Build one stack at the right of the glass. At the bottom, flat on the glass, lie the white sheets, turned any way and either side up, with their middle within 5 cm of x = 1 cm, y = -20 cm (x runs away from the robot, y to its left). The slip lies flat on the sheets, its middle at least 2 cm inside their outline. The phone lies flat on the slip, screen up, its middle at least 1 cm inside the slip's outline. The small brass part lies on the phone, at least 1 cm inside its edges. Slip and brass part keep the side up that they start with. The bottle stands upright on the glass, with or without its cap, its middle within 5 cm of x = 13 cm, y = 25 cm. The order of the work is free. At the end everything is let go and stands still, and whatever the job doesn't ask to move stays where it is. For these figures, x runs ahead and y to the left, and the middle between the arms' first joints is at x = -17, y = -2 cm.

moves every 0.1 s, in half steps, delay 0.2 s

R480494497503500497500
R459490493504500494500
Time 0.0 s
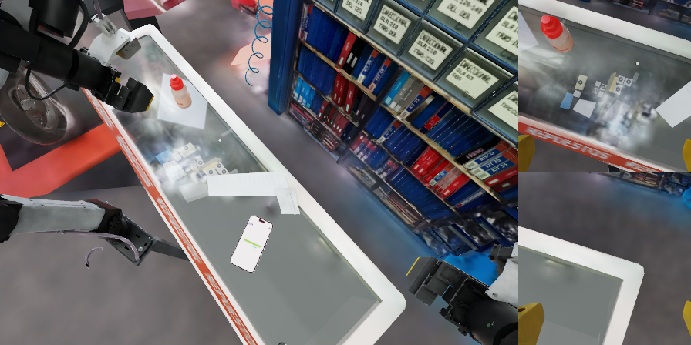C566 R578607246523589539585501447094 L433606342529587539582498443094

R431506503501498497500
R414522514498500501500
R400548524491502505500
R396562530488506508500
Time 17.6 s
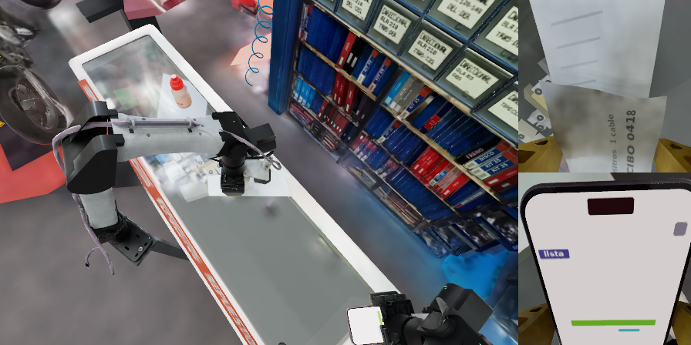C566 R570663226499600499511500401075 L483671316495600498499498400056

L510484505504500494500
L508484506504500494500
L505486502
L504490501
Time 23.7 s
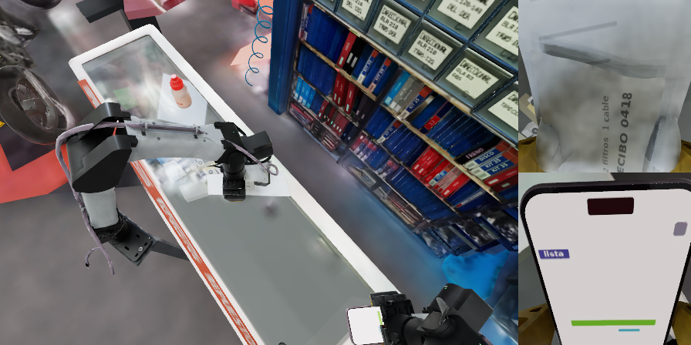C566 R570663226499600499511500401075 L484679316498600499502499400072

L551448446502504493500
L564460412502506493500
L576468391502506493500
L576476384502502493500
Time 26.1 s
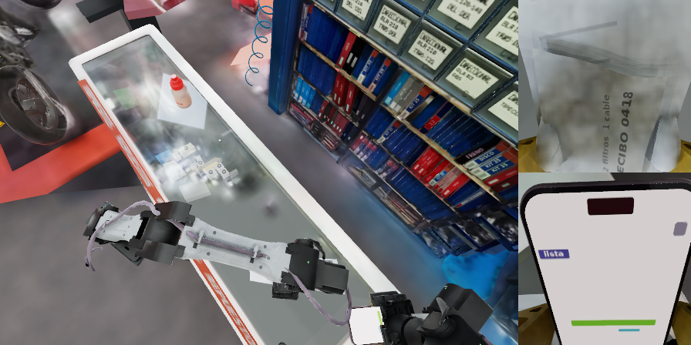C566 R570663226499600499511500401075 L518680254497600501491501400079

L504492492
L504492499
L504492499
L504492499
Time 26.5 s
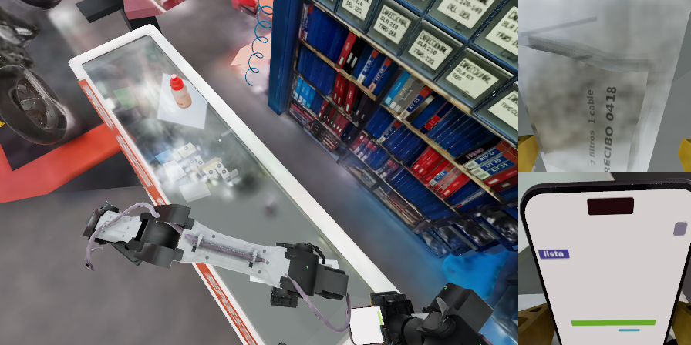C566 R570663226499600499511500401075 L517680252497600501491501400089

L504492501
L504494501
L502496499
hold
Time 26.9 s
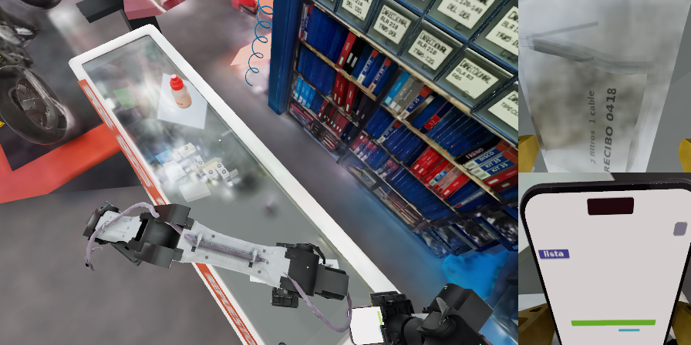C566 R570663226499600499511500401075 L518679252498600501491501400089

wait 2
L508452499497502492500
L516406497494502483500
L509386501496500482500
L498376507497498484500
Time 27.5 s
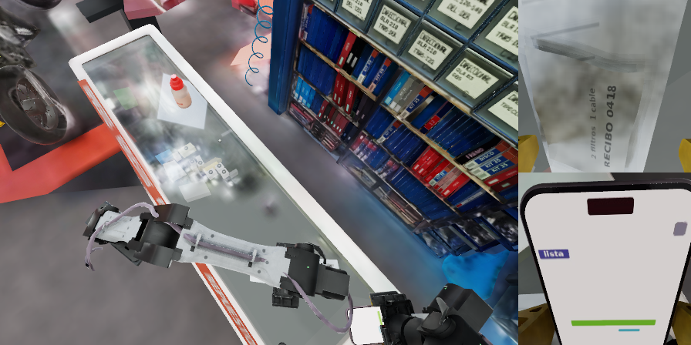C566 R570663226499600499511500401075 L519677252499600501491501400089

L474382545498486488494
L454398580497476491494
L434426621498466494489
L430452650499460498492
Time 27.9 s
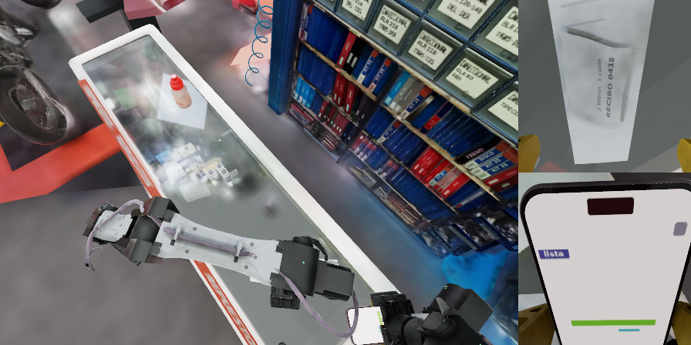C566 R570663226499600499511500401075 L515662255502600500494500400084

L430474656499458498489
L426484651499460498493
R487490507503502497490 L425486647501462496490
R472478512507502495490 L427484647501462496493
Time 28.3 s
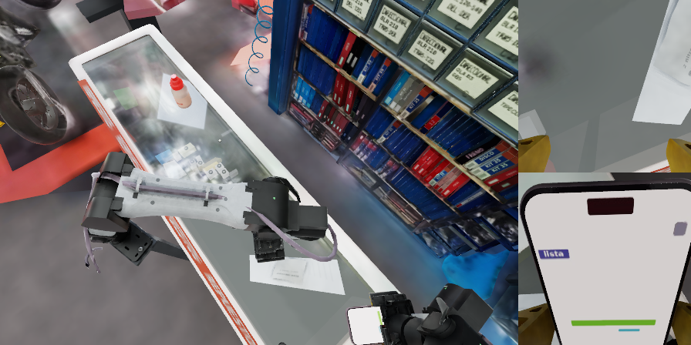C566 R570663226499600499511500401075 L503657280501600500518500402070

R442478529507506495490 L427482647501464496489
R419486541504512501490 L426484645502466495493
R397494564499520504490 L429476646502468495490
R387496576494528508490 L433466647504470492493
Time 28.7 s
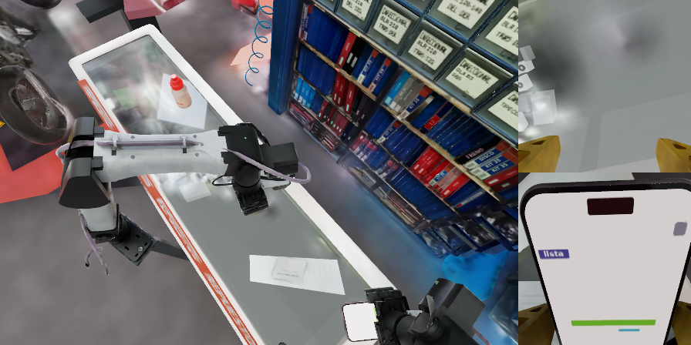C566 R564658231503600504513504401075 L492656305501600501541500409057

R379494579496534508490 L431486647501470497489
R380488581499540504490 L430506645499470503492
R377492584503542503490 L430508645499472503489
R374496589504542505490 L428516644498472505493
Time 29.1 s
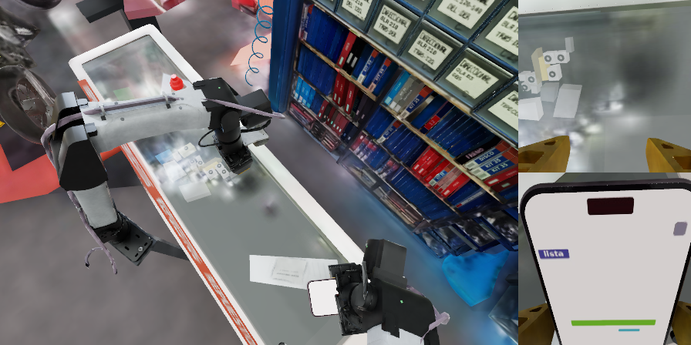C566 R543657244500600502510502400075 L482654331503600502560500420044

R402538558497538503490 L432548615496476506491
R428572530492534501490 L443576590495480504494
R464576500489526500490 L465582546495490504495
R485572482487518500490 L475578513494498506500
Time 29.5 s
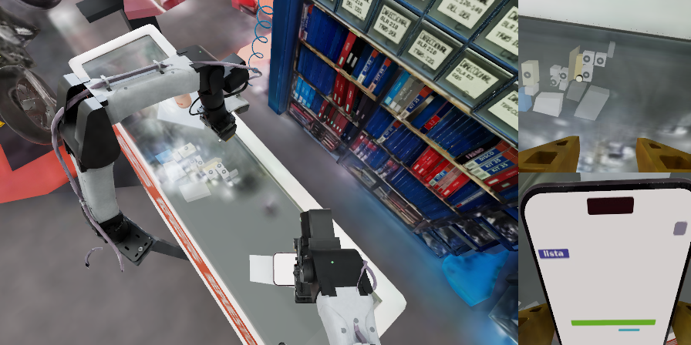C566 R525662257499600504495504400075 L471661353501600501574500433031

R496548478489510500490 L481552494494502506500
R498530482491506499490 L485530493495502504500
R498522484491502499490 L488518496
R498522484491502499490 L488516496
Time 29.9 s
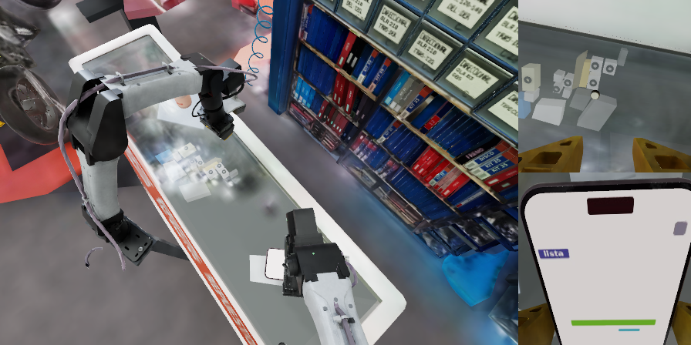C566 R524666256499600503490503401075 L470667354499600500575500434030

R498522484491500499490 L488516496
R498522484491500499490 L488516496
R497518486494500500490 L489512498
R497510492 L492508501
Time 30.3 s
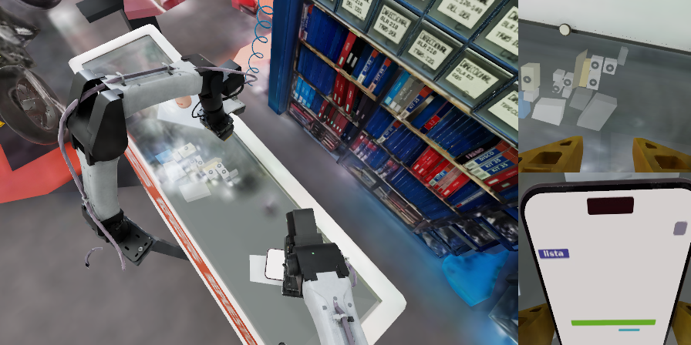C566 R524668255500600500489500401075 L469668353499600499574500433030

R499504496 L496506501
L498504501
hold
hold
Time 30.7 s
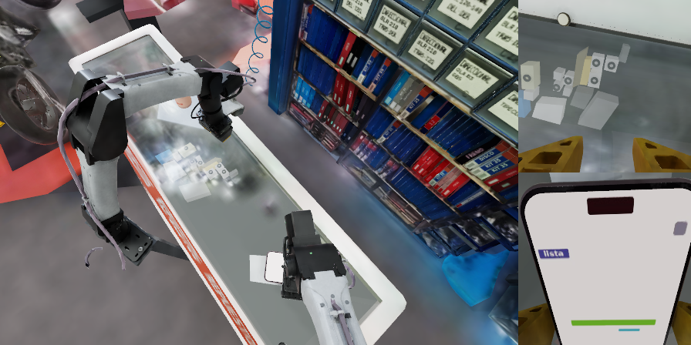C566 R524669254500600499489499401075 L468669354498600499574500433030

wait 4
L508490516502498499500
L516480533503498497500
L526480561505494496500
L530480580507492495500
L529488581505492496500
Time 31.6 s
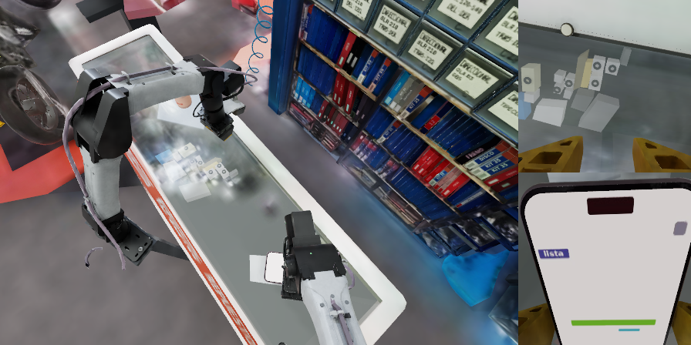C566 R524669254500600499489499401075 L470669358498600499575500434030

L524492574503492497500
L519490555504494499500
L519486542505496496500
L511494519502498499500
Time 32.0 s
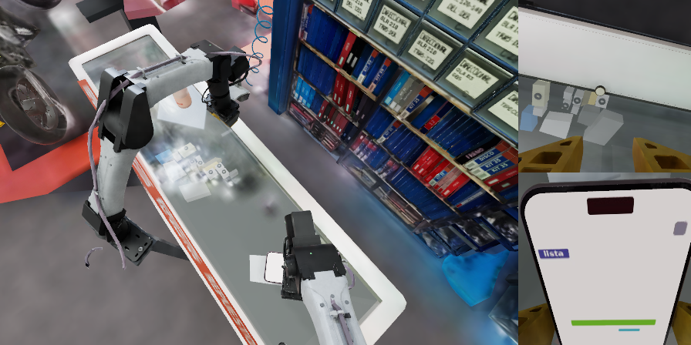C566 R524669254499600499489499401075 L473670370499600499578500438030

L503504508
hold
L497500497
L500494500
